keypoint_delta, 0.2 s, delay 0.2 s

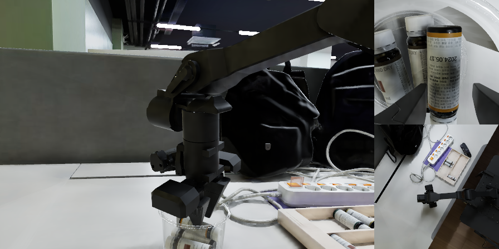R 34 206 415, 6 99 15, 57 -16 80, 31. Camera 261, 0 11 99, 100 -3 0

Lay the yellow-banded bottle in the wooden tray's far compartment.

R500508500497501496502500503
